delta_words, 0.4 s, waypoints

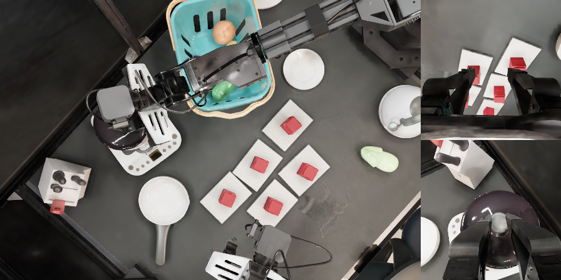R -173 632 49, -74 61 -28, -35 0 94, 25. L 79 656 -206, 10 97 24, -92 0 40, 54. Camera 781, 1 100 2, 100 -1 0

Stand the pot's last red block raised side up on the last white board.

R right 3 down 22 away 1 tipaway 1 tipright 1 close 25 L up 1 cw 1 tipleft 1 open 1
